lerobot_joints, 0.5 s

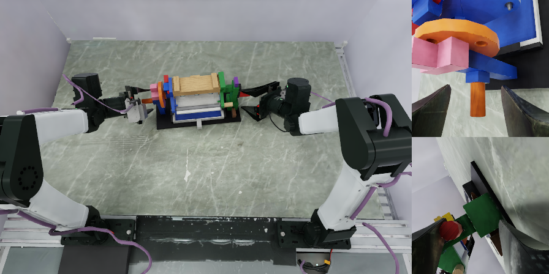R joints 8 117 48 36 -28 86, 436 -134 48, 67 56 -48, -50 -13 -86, 61. L joints 2 101 45 14 58 82, 402 191 87, 42 -83 -36, -75 -10 -66, 60. Camera 1 -1 720, 39 1 -92, 1 -100 0
{"right_j1.pos": 8.3, "right_j2.pos": 117.1, "right_j3.pos": 47.9, "right_j4.pos": 35.6, "right_j5.pos": -27.8, "right_j6.pos": 85.6, "right_grip.pos": 68, "left_j1.pos": 1.5, "left_j2.pos": 101.3, "left_j3.pos": 44.9, "left_j4.pos": 14.1, "left_j5.pos": 57.9, "left_j6.pos": 82.3, "left_grip.pos": 67}

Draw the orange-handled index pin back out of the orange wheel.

{"right_j1.pos": 2.0, "right_j2.pos": 102.8, "right_j3.pos": 36.8, "right_j4.pos": 35.0, "right_j5.pos": -33.7, "right_j6.pos": 81.2, "right_grip.pos": 69, "left_j1.pos": 4.1, "left_j2.pos": 86.4, "left_j3.pos": 41.3, "left_j4.pos": 3.2, "left_j5.pos": 57.5, "left_j6.pos": 77.1, "left_grip.pos": 67}
